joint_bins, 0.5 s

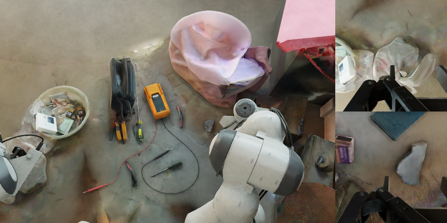R joints 1 9 -39 -151 -51 174 78, 397 -531 69, 16 -32 -93, 91 42 1, 75. L joints 26 -52 -4 -153 -1 107 -32, 284 382 342, 6 8 -99, -81 59 0, 63. Camera -10 -74 1315, 39 -8 -92, -20 -98 0

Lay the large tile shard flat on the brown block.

124 147 130 135 129 141 131 219 128 128 128 128 128 128 128 181
